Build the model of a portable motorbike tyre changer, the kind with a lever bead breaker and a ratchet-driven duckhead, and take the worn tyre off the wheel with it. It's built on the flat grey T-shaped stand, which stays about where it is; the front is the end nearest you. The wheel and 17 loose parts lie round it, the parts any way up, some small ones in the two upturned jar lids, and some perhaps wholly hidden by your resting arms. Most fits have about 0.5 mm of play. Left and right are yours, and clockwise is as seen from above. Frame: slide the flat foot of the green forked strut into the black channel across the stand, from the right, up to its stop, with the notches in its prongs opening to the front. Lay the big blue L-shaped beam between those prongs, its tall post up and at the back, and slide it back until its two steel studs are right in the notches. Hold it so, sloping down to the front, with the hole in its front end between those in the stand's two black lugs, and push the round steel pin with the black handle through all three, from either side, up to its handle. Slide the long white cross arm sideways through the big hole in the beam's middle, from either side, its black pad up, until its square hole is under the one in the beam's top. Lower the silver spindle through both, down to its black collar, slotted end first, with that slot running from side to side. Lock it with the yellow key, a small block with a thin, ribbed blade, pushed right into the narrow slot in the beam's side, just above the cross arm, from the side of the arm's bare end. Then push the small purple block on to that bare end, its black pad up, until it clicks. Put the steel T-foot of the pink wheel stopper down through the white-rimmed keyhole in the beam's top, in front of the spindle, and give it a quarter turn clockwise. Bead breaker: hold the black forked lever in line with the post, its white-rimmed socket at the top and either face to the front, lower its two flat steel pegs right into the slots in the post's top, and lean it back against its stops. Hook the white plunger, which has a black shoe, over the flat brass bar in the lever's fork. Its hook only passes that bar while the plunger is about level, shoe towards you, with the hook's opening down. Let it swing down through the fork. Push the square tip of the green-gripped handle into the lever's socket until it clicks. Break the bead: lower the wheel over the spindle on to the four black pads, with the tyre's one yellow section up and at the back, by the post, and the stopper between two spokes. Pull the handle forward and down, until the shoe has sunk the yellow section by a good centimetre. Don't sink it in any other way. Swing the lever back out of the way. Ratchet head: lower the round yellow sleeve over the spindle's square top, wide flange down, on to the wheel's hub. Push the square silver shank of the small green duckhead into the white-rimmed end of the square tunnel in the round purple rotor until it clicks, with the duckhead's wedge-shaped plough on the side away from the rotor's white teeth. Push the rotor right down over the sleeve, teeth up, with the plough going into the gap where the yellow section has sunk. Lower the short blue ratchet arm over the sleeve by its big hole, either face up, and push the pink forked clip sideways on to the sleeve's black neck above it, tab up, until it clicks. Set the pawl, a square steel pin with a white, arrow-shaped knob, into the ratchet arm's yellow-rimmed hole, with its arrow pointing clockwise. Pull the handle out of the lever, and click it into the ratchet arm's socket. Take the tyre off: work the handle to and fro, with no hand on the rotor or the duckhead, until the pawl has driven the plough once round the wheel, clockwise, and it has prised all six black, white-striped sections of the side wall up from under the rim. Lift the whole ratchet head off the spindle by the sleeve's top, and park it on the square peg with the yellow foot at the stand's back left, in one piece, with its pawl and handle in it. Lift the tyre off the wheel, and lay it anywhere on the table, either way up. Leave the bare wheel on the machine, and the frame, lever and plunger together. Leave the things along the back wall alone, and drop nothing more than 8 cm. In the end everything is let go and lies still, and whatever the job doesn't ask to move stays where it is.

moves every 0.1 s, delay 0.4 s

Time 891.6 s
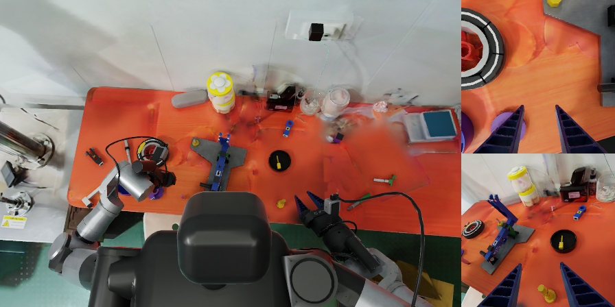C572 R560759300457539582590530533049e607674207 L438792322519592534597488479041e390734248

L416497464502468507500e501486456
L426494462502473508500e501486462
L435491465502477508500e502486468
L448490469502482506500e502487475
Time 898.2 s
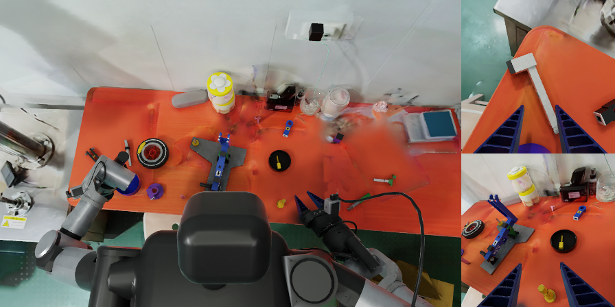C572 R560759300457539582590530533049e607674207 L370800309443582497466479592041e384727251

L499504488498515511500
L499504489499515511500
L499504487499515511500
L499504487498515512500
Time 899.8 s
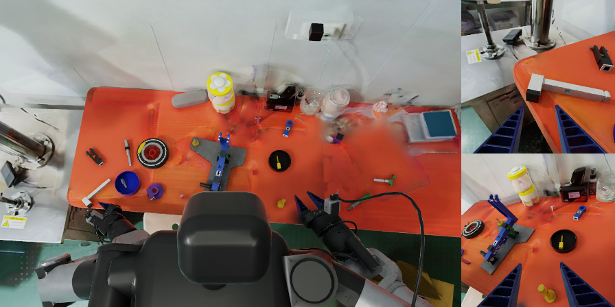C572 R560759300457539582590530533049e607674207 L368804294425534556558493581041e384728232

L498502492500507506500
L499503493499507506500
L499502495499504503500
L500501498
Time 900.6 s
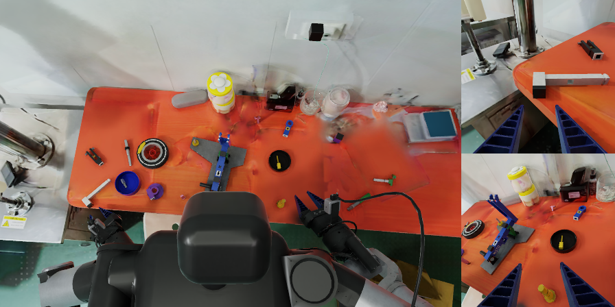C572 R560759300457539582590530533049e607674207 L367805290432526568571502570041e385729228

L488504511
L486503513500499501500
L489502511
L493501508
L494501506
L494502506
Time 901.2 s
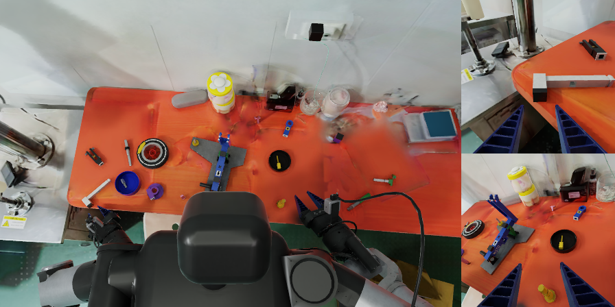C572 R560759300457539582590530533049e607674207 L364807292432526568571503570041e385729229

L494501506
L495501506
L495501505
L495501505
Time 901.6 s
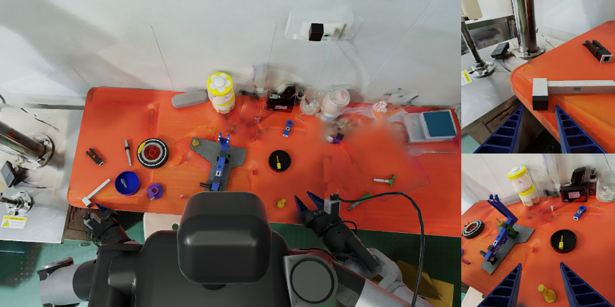C572 R560759300457539582590530533049e607674207 L362808295431526568571503571041e385729231

L496501505
L497500504
L499499502
hold
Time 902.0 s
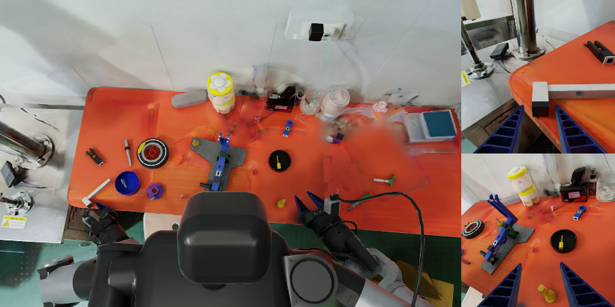C572 R560759300457539582590530533049e607674207 L360808297431526568571503571041e385729232

hold
L499500501500500501460
L499500501500500501460
L500500500500500500472
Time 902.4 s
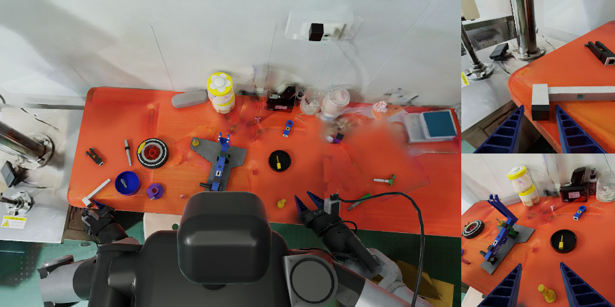C572 R560759300457539582590530533049e607674207 L359809298431526568571503570041e385729232

L501500500500500500481
L501500500500500500481
L500500500500500500481
hold
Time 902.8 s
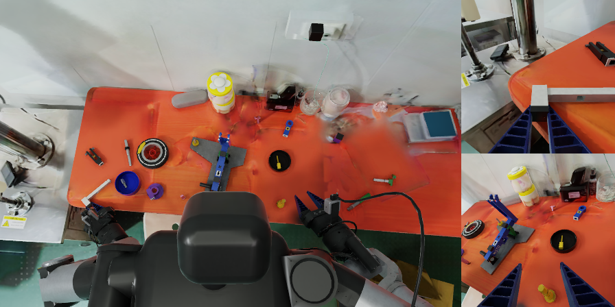C572 R560759300457539582590530533049e607674207 L359808298431525568571504571020e385729232

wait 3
L500488500
L500477500
L510467505496503499490
L521463509492505497490
L531459515489507495490
L536460517487509494490
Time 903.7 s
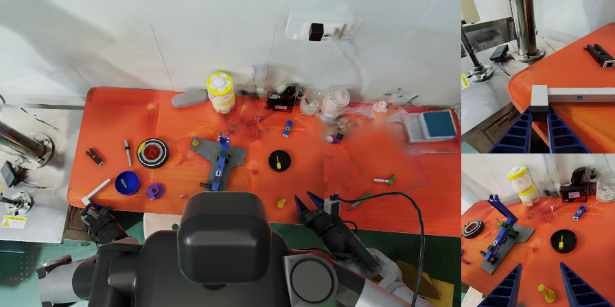C572 R560759300457539582590530533049e607674207 L359805298431525568571504570020e383726232

L537469518488509494490
L534479517489508495490
L527486514491506496490
L527489516491507497490e498492509
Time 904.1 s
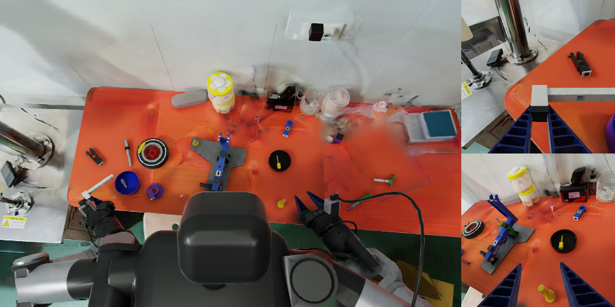C572 R560759300457539582590530533049e607674207 L367791302437538568576511564020e374713234

L531492517489508496490e499494511
L525493515492506496490
L525494515492507497490
L530498516488508496490
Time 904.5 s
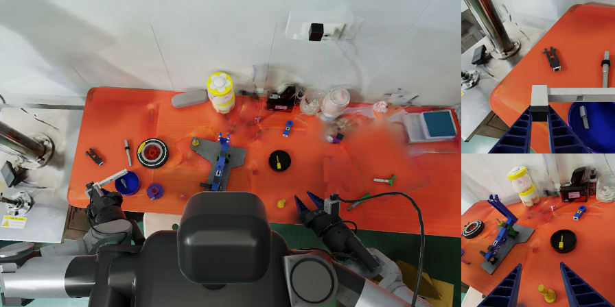C572 R560759300457539582590530533049e607674207 L379783308447553566583516553020e371703240

L525496516492506497490
L525497517493506497490
L530502514488507496490
L524499516492506497490
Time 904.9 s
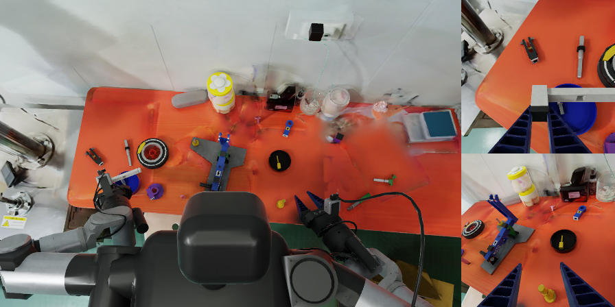C572 R560759300457539582590530533049e607674207 L390782312457566561589520541020e370702245

L524500517493506497490
L528504515489507496490
L523500516492506497490
L522501516492506498490e512512519
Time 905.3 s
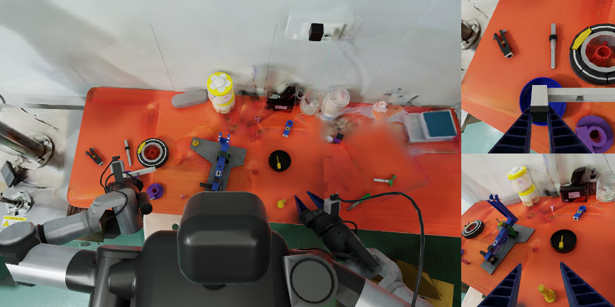C572 R560759300457539582590530533049e607674207 L401783318466577554593520530020e372704253

L528504515489507497490e516515524
L523502515492505496490
L522502515491505497490
L528506515488507497490
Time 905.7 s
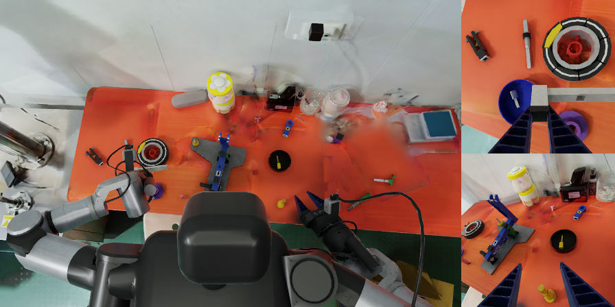C572 R560759300457539582590530533049e607674207 L412784323475586545597520517020e376707262

L524503515492505497490
L521504514491505497490
L527507514488507497490
L522505514491505498490
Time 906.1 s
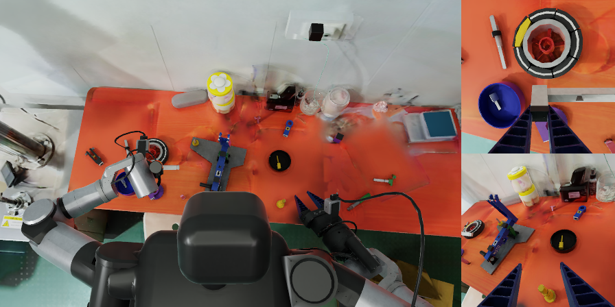C572 R560759300457539582590530533049e607674207 L423786328483593533599516505020e382711271

L521507513491505498490
L526510514488506497490
L523508512491505497490
L518508511492504498490
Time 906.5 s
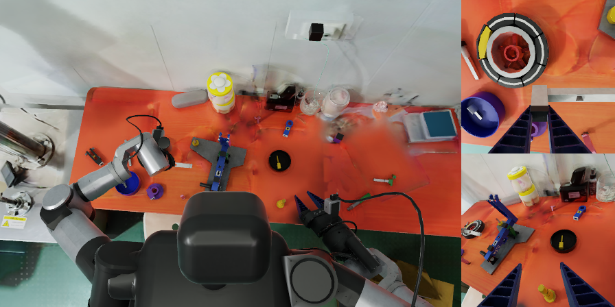C572 R560759300457539582590530533049e607674207 L433789333490598520599511493020e392714281

L518510510491504498490e527496519
L518508510493504498490e527494518
L512506509495503499490
L509505505496502499490
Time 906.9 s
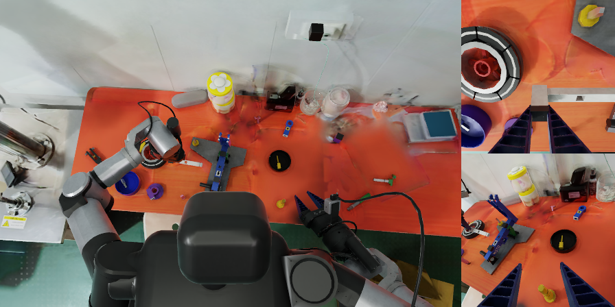C572 R560759300457539582590530533049e607674207 L443792338495600506598506483020e403716290

L508504502
L507503500
L508502500
L506502500499500500490
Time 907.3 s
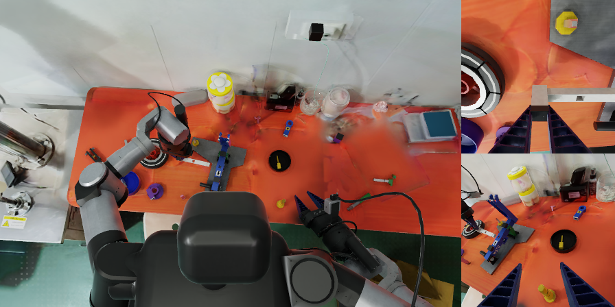C572 R560759300457539582590530533049e607674207 L449795341498600497597501478020e412715296

L505502500
L505502499
L505502499
L504502500
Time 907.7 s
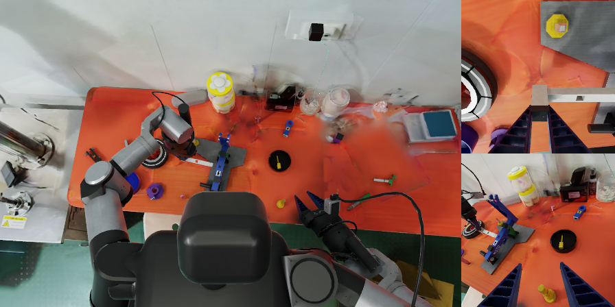C572 R560759300457539582590530533049e607674207 L453796341499600495597500477020e416715297

L502501501
hold
Le499495502
Le499495502
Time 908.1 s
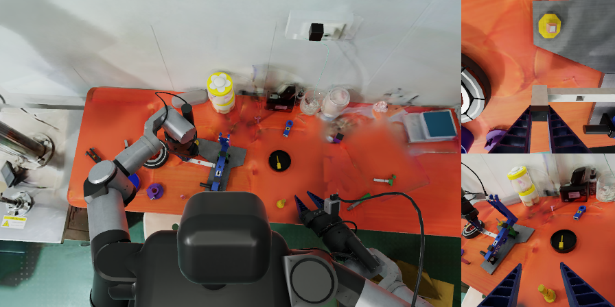C572 R560759300457539582590530533049e607674207 L455797341499600495597500477020e417715298

L498499501
hold
hold
hold
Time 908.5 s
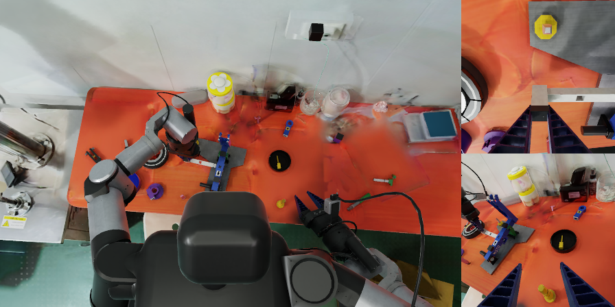C572 R560759300457539582590530533049e607674207 L456798341499600495597500477020e418715298

hold
hold
hold
L502501500500501499490
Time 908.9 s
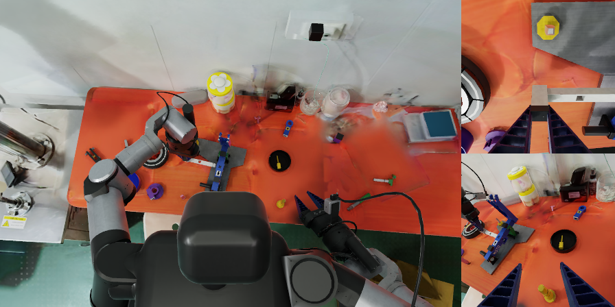C572 R560759300457539582590530533049e607674207 L455797341499600495597500477020e418715298

L504502499501502499490
L502502499
hold
hold
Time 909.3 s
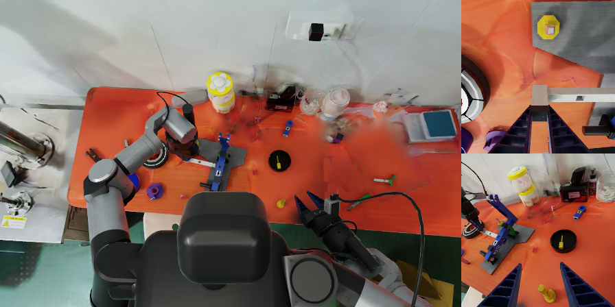C572 R560759300457539582590530533049e607674207 L455797341499600495597500477020e418714298

hold
hold
hold
hold
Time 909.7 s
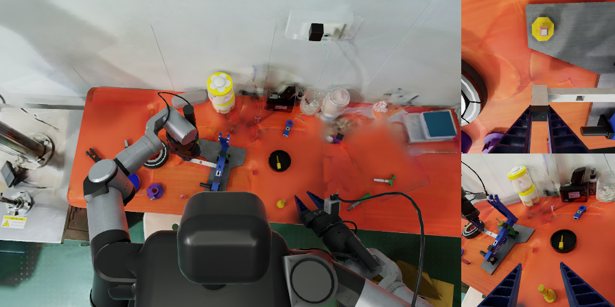C572 R560759300457539582590530533049e607674207 L456798341500600496597499476020e417715298

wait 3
L501500500
L502500499
L502500499
L503500499
L504500499
L504500499
L505499499
L507499499
L507499499
L507499498
